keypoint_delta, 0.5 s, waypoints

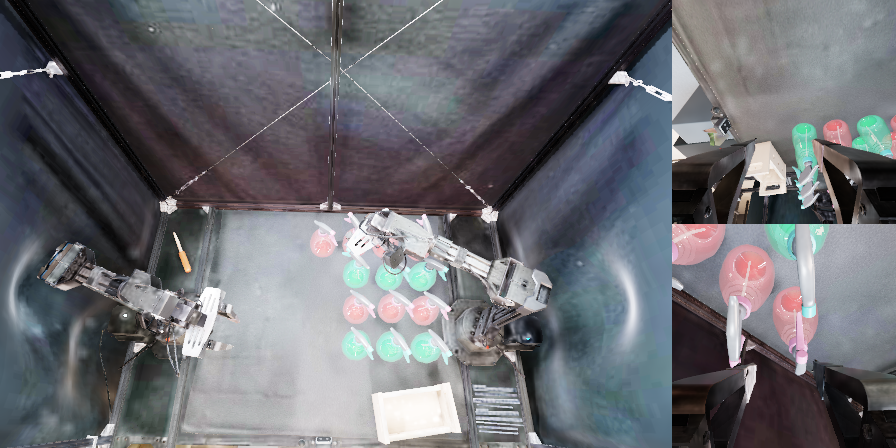R 88 987 449, -29 91 29, -72 -1 -70, 42. L -222 951 164, 39 92 -8, 19 0 98, 50. Camera 1245, 3 90 44, 100 -3 0

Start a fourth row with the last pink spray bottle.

R498502501504501503497500497 L500501500501499504498499496
